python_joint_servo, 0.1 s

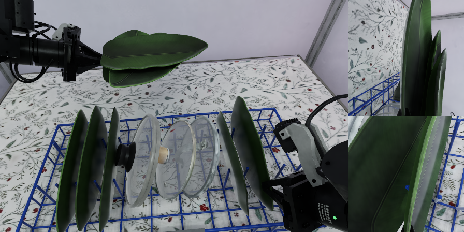R joints 58 61 33 -19 16 36, 195 -173 121, 58 40 -71, 36 -91 -22, 2. L joints -14 121 99 -16 50 -53, 500 142 206, 31 -87 -39, 2 -40 92, 2. Camera 37 -11 486, 69 -1 -73, -6 -100 -3
right.servo_j([1.013, 1.063, 0.574, -0.337, 0.279, 0.626])
right.gripper.move(0.002)
left.servo_j([-0.248, 2.105, 1.720, -0.273, 0.877, -0.921])
left.gripper.move(0.002)

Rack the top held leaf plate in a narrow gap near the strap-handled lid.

right.servo_j([1.002, 1.081, 0.580, -0.341, 0.259, 0.631])
right.gripper.move(0.000)
left.gripper.move(0.000)
